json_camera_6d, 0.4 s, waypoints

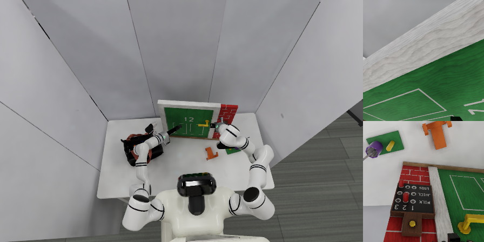R 208 18 1194, -2 -12 99, -100 6 -1, 0. L -11 37 1275, 65 -36 67, 55 -39 -74, 0. Camera 1371, -2 -49 -87
{"right": {"position": [0.208, 0.018, 1.194], "rotation": [0.062, 0.990, 0.126, -0.998, 0.064, -0.013], "gripper": 0.000}, "left": {"position": [-0.011, 0.037, 1.275], "rotation": [-0.525, -0.850, 0.051, 0.553, -0.386, -0.738], "gripper": 0.000}}

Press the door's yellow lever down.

{"right": {"position": [0.122, 0.015, 1.209], "rotation": [0.087, 0.994, 0.059, -0.996, 0.089, -0.028], "gripper": 0.000}, "left": {"position": [-0.010, 0.037, 1.275], "rotation": [-0.525, -0.850, 0.051, 0.554, -0.386, -0.738], "gripper": 0.000}}
